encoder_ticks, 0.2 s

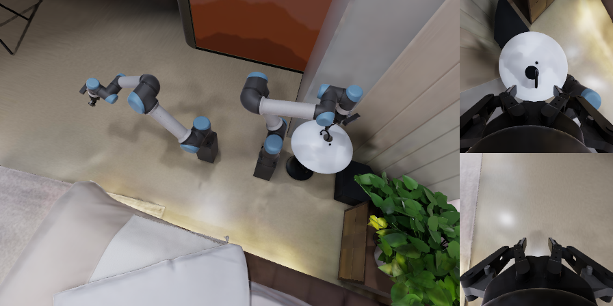R joints -278 -47 74 -145 -87 -5, 27 -1104 207, -2 -47 -88, -100 4 0, 50. L joints -90 -118 105 -79 -91 41, -125 543 466, 2 4 -100, 74 -67 -1, 85. Camera 734 191 1629, -39 -13 -91, -31 95 0
-1112,1510,2890,404,1056,1990,50,1019,705,3238,1151,1010,2516,85

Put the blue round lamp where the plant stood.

-1112,1510,2890,404,1056,1990,50,1019,722,3172,1208,1009,2516,85
